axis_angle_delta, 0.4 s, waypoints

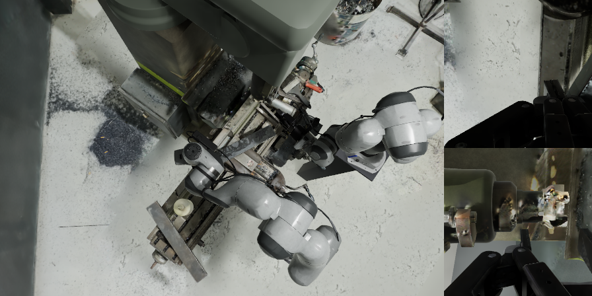R 453 -149 105, 99 -17 0, 0 0 -100, 46. L 640 284 54, 8 0 -100, -100 0 -8, 0. Camera 414 355 1410, 11 -14 -98, -79 -61 0

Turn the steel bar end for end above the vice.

right position: -0.1 0.0 0.0; rotation: 0.02 0.82 -0.57 0.6; gripper: 4.6
left position: -6.2 3.7 -0.2; rotation: 0.03 1.00 0.02 3.4; gripper: 0.0
